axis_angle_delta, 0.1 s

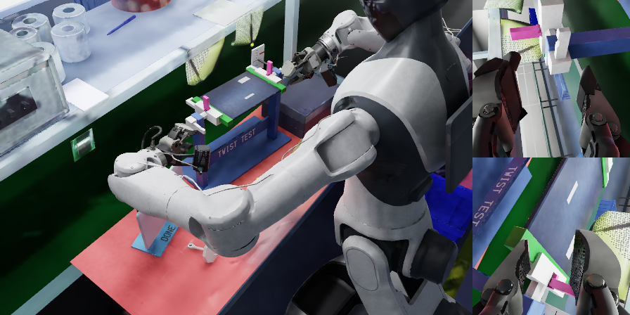R 383 -86 344, 30 82 -49, 35 39 86, 34. L 416 307 328, 23 -95 -23, -6 22 -97, 44. Camera -311 890 1140, 49 -52 -69, -73 -69 0

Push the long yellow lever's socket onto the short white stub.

right position: -1.0 1.2 0.0; rotation: -0.49 0.77 0.39 2.3; gripper: 3.4
left position: -1.1 1.0 -0.6; rotation: 0.31 0.77 0.56 0.4; gripper: 4.4
